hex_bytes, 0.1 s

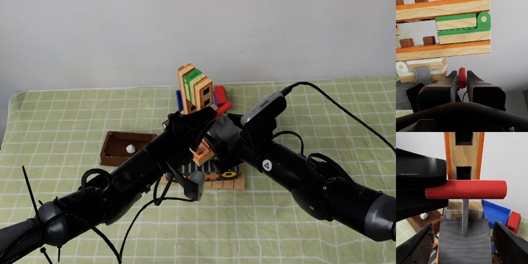R 19 481 314, -62 33 71, 75 -1 66, 62. L -3 426 304, 73 1 69, 7 -100 -6, 12. Camera 711, -4 84 54, 100 5 0

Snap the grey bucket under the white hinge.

8097FD79F80080080061C800800800800800800E64
